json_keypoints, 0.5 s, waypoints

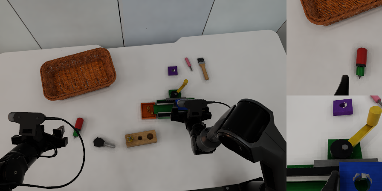R 335 -173 62, 82 -8 -57, -10 -100 -1, 84. L 269 285 206, 60 -12 -79, -19 -98 1, 55. Camera 76 34 846, 38 -6 -92, -14 -99 0
{"right": {"points": [237.2, -163.4, 130.1, 340.4, -121.0, 61.9, 330.1, -224.4, 61.2]}, "left": {"points": [196.9, 300.1, 301.2, 261.6, 248.6, 206.6, 275.8, 321.9, 205.9]}}

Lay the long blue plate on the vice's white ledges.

{"right": {"points": [234.8, -164.5, 117.6, 336.5, -140.5, 50.9, 331.6, -203.3, 50.4]}, "left": {"points": [197.1, 299.9, 301.4, 261.6, 247.9, 206.6, 275.9, 322.4, 205.9]}}
